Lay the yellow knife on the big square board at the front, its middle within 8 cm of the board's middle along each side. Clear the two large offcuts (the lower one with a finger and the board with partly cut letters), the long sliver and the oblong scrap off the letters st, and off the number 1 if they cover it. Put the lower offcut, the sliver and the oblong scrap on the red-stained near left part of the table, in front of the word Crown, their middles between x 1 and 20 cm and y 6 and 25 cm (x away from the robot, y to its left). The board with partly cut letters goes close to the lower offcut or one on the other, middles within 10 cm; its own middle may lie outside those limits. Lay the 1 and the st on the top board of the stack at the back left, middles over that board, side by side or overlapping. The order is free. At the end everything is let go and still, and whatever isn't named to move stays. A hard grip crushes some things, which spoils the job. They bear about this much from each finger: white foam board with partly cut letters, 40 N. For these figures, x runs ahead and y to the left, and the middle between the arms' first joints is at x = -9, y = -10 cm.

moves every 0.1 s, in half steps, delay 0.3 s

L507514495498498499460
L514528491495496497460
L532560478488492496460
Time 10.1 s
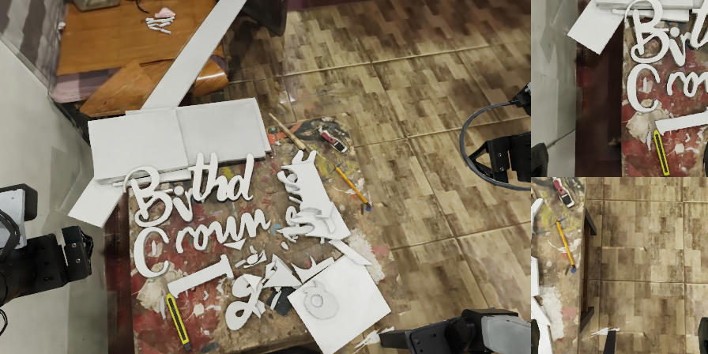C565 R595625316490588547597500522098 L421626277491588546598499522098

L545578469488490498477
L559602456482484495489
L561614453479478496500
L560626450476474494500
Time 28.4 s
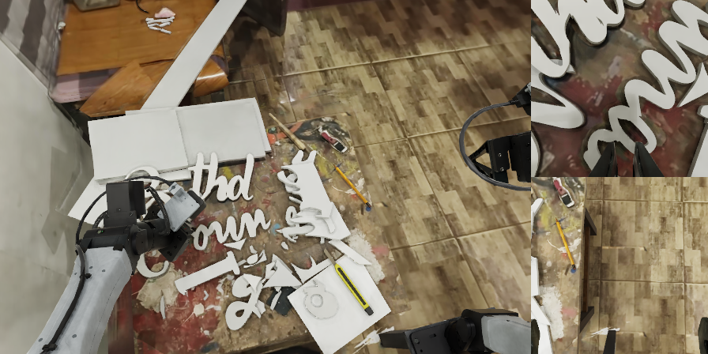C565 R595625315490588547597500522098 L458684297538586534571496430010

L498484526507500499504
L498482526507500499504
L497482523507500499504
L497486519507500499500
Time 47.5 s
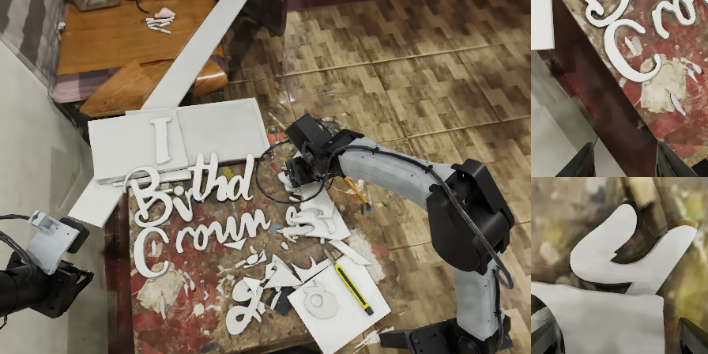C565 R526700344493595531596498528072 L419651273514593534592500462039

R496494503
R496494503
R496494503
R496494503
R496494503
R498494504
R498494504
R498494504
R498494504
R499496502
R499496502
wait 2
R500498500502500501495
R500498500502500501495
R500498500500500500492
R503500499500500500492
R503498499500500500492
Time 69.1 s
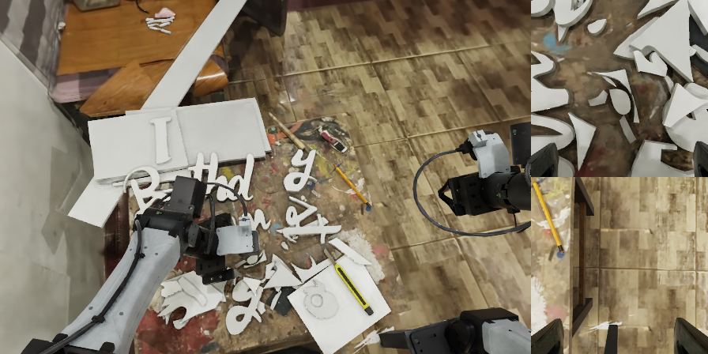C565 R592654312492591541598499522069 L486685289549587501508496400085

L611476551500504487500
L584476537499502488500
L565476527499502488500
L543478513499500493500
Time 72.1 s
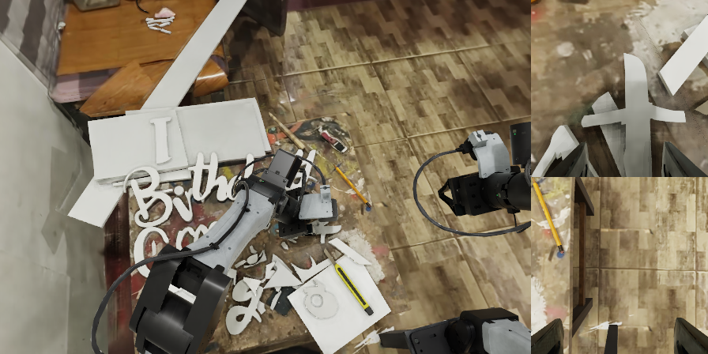C565 R592654312492591541598499522069 L527695307559581497501496400042

L492520485
L492520485
L491520486
L492516489
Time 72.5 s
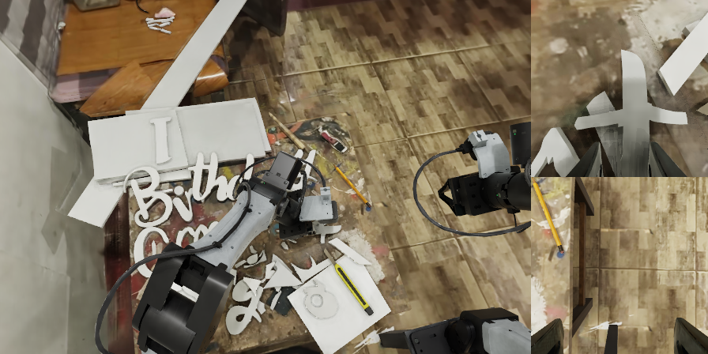C565 R592654312492591541598499522069 L527697306558581497501496400030

L497508494
L497504496
hold
hold
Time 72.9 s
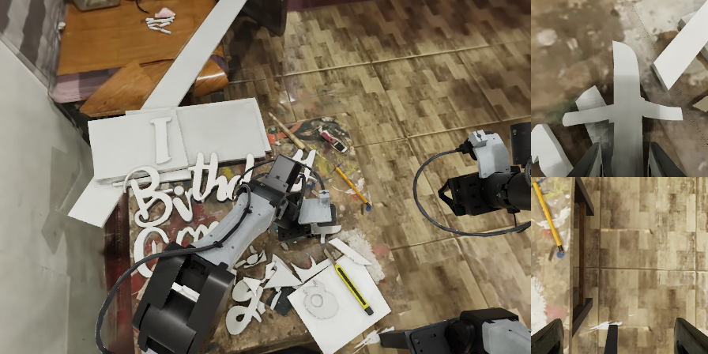C565 R592654312492591541598499522069 L526699305558582495501493400030

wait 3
L499500502502500501494
L499500502501500503494
L498500499499500502488
L497500501499500502488
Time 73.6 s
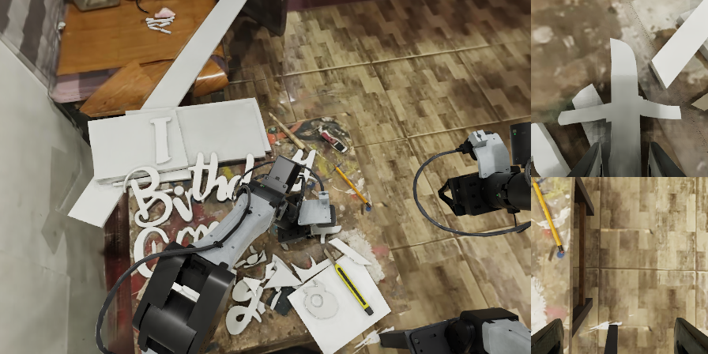C565 R592654312492591541598499522069 L526699305558581495500493400029

L499500502499500502489
L499500502502498501490
L501498503502500501494
L500500500499500502494
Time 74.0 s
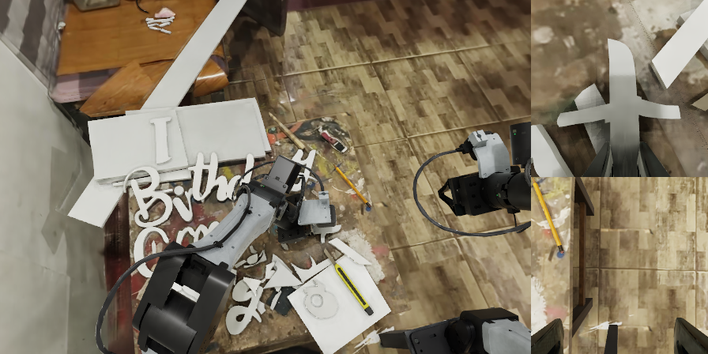C565 R592654312492591541598499522069 L526699305558581495500493400017

L501490503502500501494
L502480505502500501504
L503456506502494501500
L504432509504490500500
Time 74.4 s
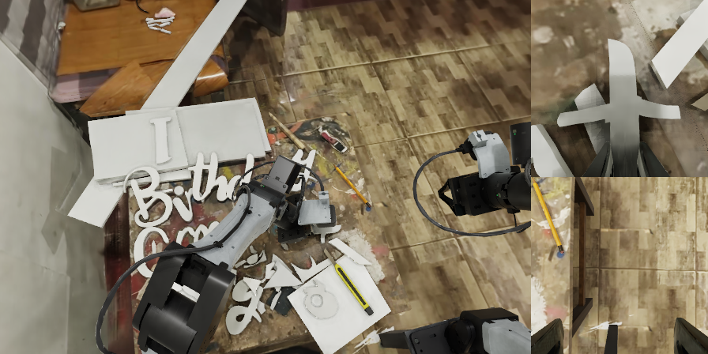C565 R592654312492591541598499522069 L526699305558581495500493400017

L496406516507476499500
L491378522512462499500
L452380545513452500500
L411404555509444500500
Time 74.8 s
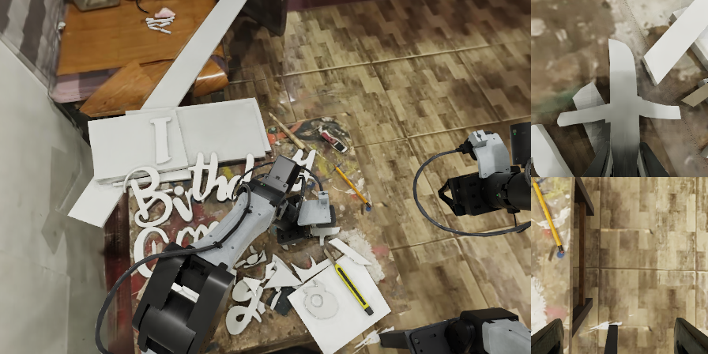C565 R592654312492591541598499522069 L525697303555583492505488401017

L370446568504438505500
L341474580502432505500
L337476584505432507500
L340468582506434505500
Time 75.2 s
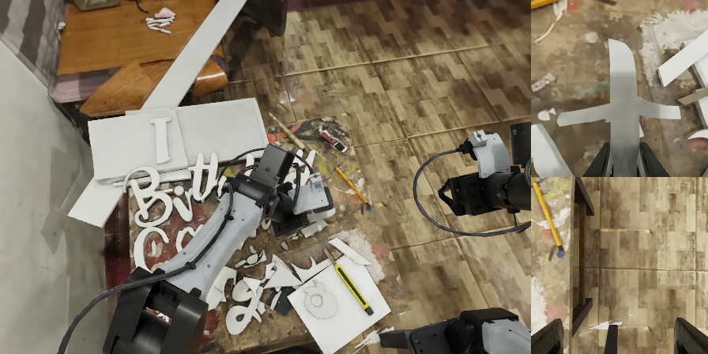C565 R592654312492591541598499522069 L515684309555583509529491405017

L340462582509434505500
L340460582511434506500
L340460582510434507500
L340456586511434508500
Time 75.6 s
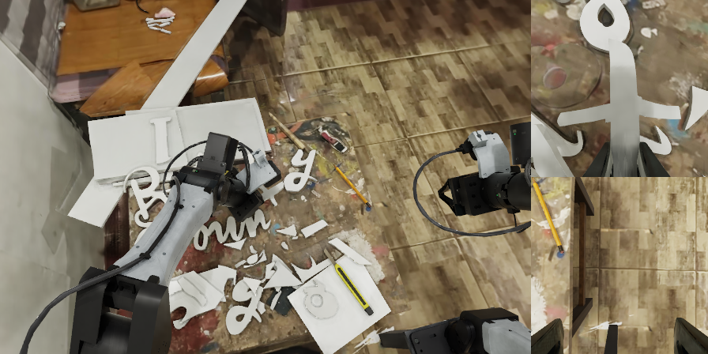C565 R592654312492591541598499522069 L492685321546586523557491418017

L340454595514434507500
L336466595510434507500
L332482589505432507500
L332484584504432509500
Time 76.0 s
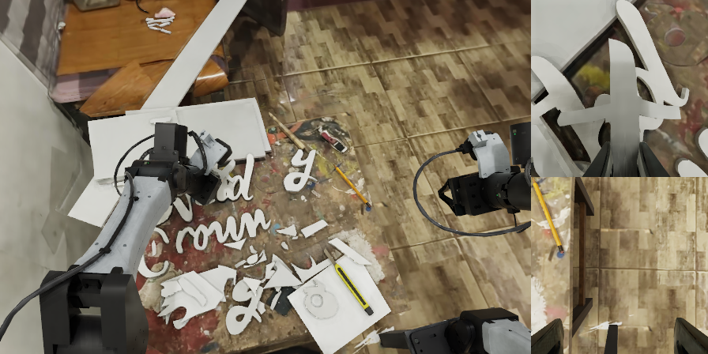C565 R592654312492591541598499522069 L464682334531586540584495446017

L333478582504432509500
L332474584506434510500
L345482577507438508500
L358492568507442508500
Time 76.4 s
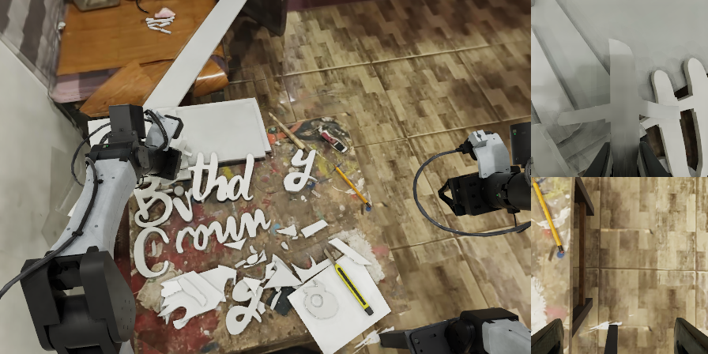C565 R592654312492591541598499522069 L442682345516587546596497472017

L397516550504446509500
L429532542504450509500
L454538528505464507500
L468534526508476506500
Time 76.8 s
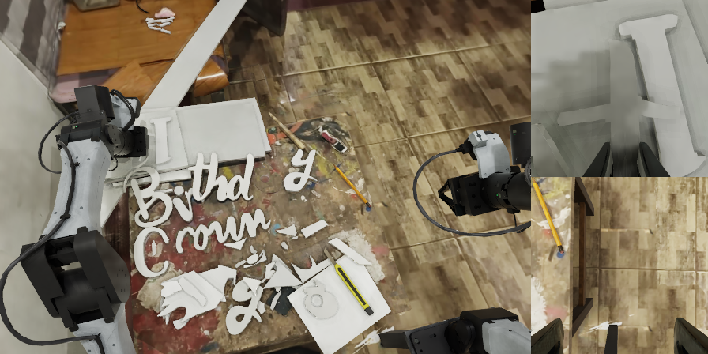C565 R592654312492591541598499522069 L420683357499587549600500502017

L478518520506484505500
L484520510502490505500
L487516507502494505500
L489504508503496506500
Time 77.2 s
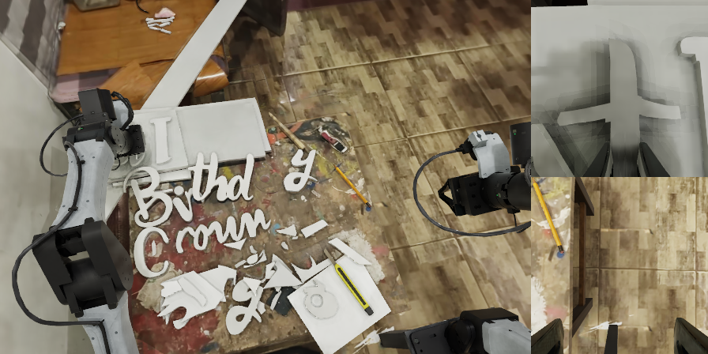C565 R592654312492591541598499522069 L413690361490587549598500518017

L490498506502496505500
L492500503502496505500
L491498504502496505500
L492498503
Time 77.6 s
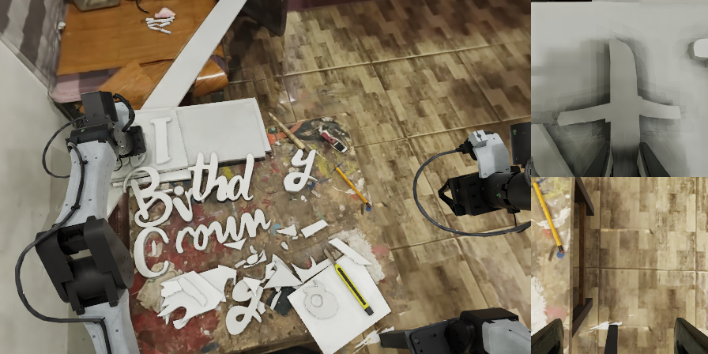C565 R592654312492591541598499522069 L413693362490587549598501520018

L495500502
L496500503
hold
hold
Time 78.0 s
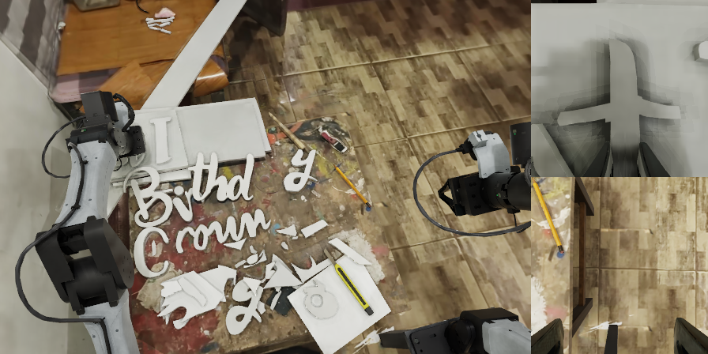C565 R592654312492591541598499522069 L412692362488586549598502521018

hold
hold
hold
hold
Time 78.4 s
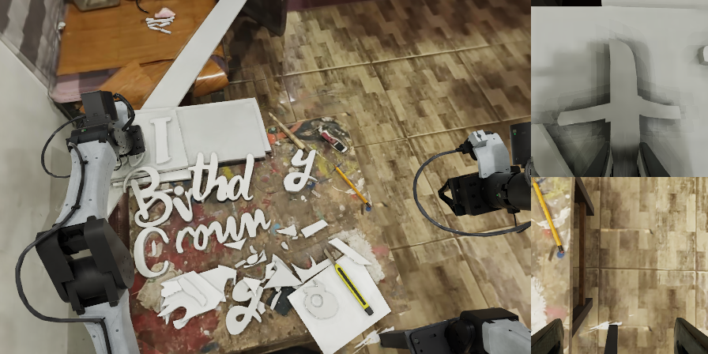C565 R592654312492591541598499522069 L412692362486586549598503521018

hold
L500500500500500500514
L500498500500500500511
L499488502500500500506
L498478504
L498460504
L497438510506500501500
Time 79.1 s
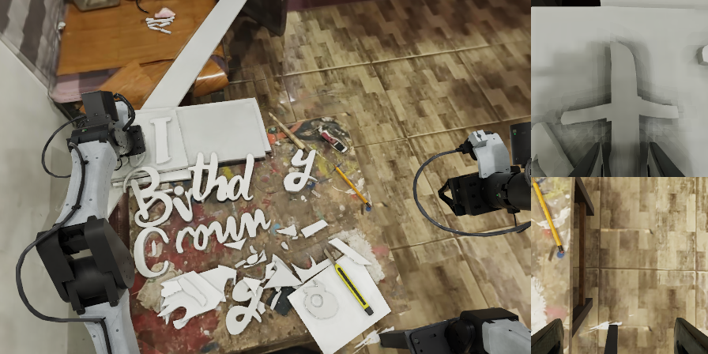C565 R592654312492591541598499522069 L412692362487586549598503521029

L495416502513500500500
L492406489518500500500
L484388444521500502500
L473358409526500502500
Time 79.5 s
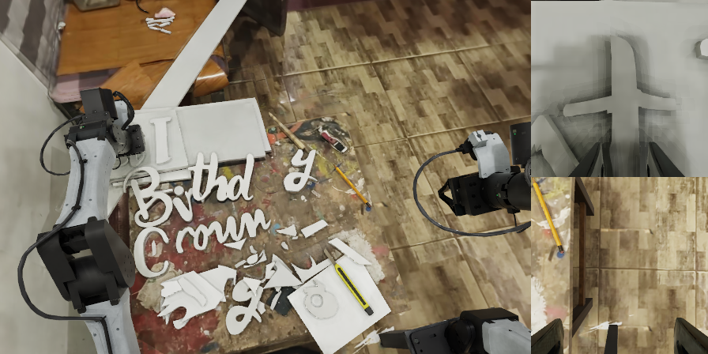C565 R592654312492591541598499522069 L412691361487587547598503521029

L462342386530500502500
L455346379532502503500
L462378390526504502500
L477406405520506501500
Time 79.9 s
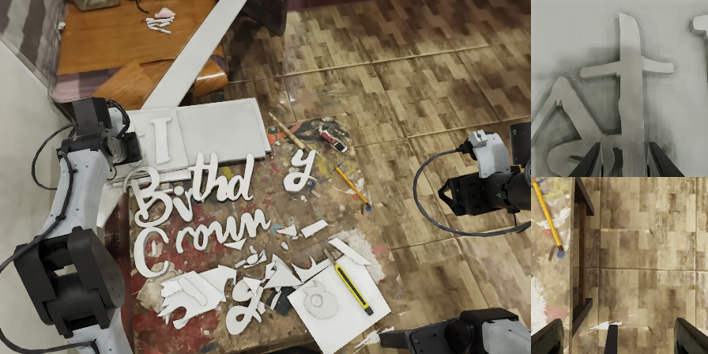C565 R592654312492591541598499522069 L410681349486584553597502523029

L489432434513508500500
L495444453512508499500
L498450474511508501500
L499456484511506501500
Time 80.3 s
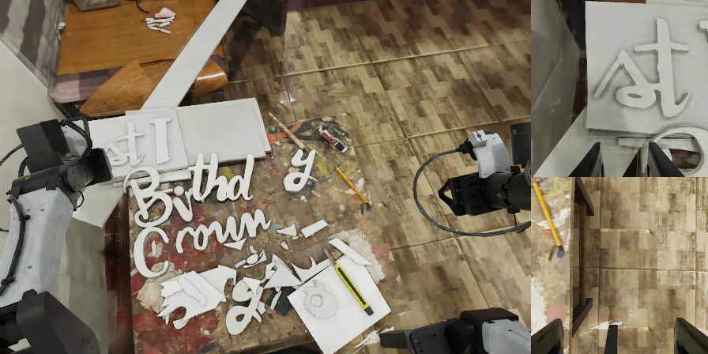C565 R592654312492591541598499522069 L404668333484578560597501525029

L500458491511506501500
L499458493511506501500
L497458492510506503500
L497458492510504503500
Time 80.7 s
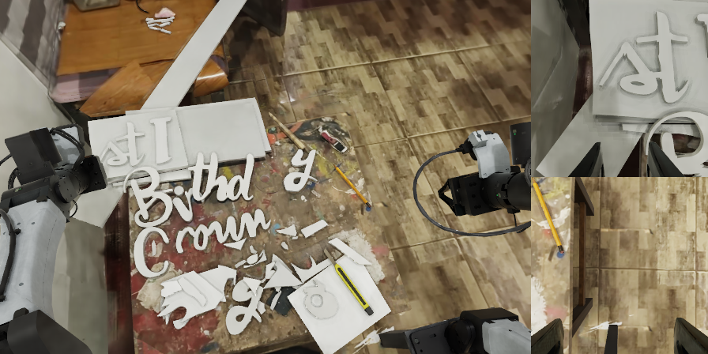C565 R592654312492591541598499522069 L404667331485578561597500524029

L498462495508504502500
L499476497506502501500
L501494498
hold
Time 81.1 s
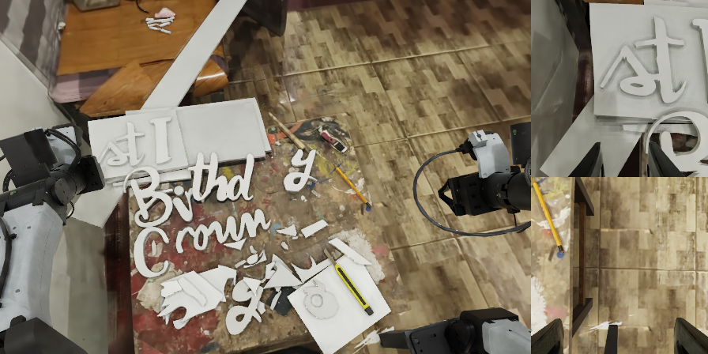C565 R592654312492591541598499522069 L404662330485576564597500523029

hold
hold
hold
hold
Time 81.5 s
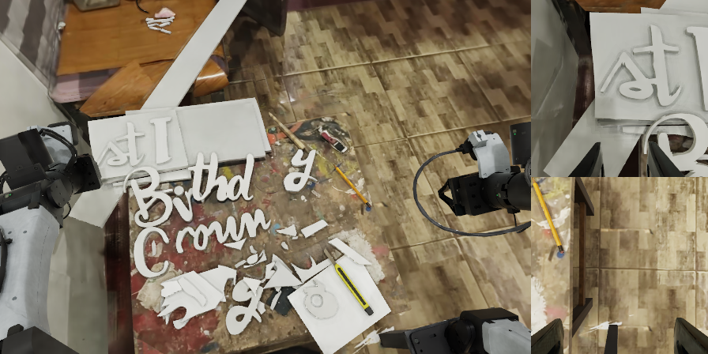C565 R592654312492591541598499522069 L404662330486575565598499522029

hold
hold
hold
hold
